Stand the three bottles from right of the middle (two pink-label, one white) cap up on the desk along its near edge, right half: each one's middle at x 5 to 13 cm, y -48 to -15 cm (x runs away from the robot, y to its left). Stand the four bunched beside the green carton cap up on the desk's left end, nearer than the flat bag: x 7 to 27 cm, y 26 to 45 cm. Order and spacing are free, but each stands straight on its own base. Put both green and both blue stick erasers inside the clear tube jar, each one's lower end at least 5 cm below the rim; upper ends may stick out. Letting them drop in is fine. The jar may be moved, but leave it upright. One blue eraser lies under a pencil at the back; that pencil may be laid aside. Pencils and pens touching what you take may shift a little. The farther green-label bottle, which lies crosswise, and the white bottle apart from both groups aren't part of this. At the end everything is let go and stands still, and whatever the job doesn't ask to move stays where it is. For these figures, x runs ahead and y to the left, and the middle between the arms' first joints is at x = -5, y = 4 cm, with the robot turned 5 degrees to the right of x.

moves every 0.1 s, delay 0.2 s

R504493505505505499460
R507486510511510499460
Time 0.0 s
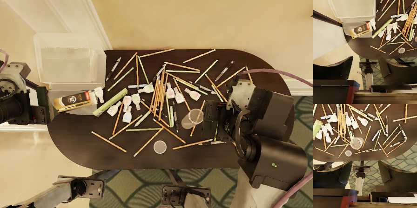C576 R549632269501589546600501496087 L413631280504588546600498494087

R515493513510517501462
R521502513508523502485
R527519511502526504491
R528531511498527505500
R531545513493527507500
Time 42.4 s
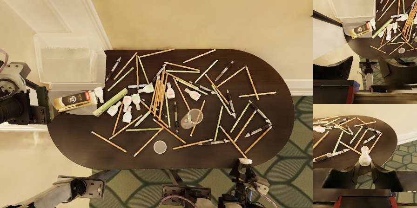C576 R596696237534513593594498466038 L413631280504588546600498494087

R505505500
R506503499
R506502499
R506502499
R506502499
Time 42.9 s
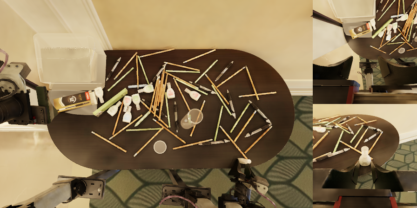C576 R596698237533513593594500466038 L413631280504588546600498494087

R505502500
R503502500
R502502500
R502502500
R501502500
R501502499
R500502499
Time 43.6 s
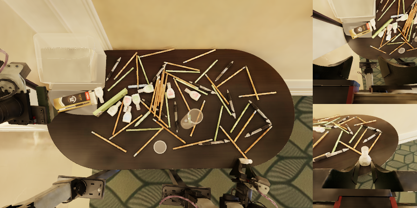C576 R597698237533513593594500467038 L413631280504588546600498494087

R500502499
R500502499
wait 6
R500501500500500501516
R500501500500500501516
R499501500500500501515
R499497501
R499490501501498495500
R499484501501498493500
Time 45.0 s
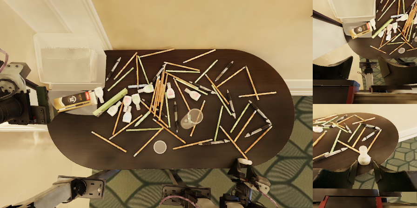C576 R597699237535515592593503464053 L413631280504588546600498494087

R499471501500498486500
R499458501499498480500
R497444505499496472500
R494439509499494468500
R484443528500486471500
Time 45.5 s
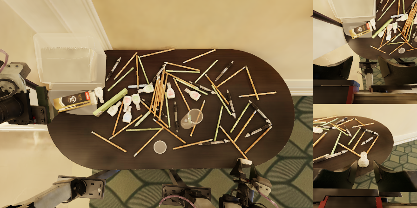C576 R598692237537512592593491464053 L413631280504588546600498494087

R476446545501479473500
R472465561500473484500
R475481567500473493500
R478503567492480505500
R478523564485488513500
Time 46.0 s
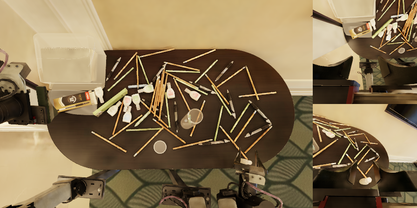C576 R590674253514503599593465488053 L413631280504588546600498494087

R476533558474495513500
R475538552465499511500
R475536547458498504500
R474534542453496498500
R473532537450492490500
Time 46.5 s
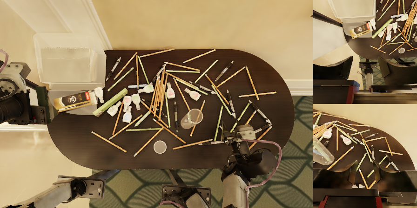C576 R576680281488526596597480517053 L413631280504588546600498494087

R471529532448489485500
R470522522449485479500
R470516513451482475500
R471510496453479472500
R472506483453477471500
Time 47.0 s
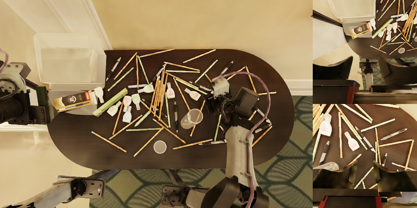C576 R562686305481575564589485544053 L413631280504588546600498494087

R480508478454476471500
R488511481456475471500
R496518487464480476500
R501522491471484481500
R503518494483491490500
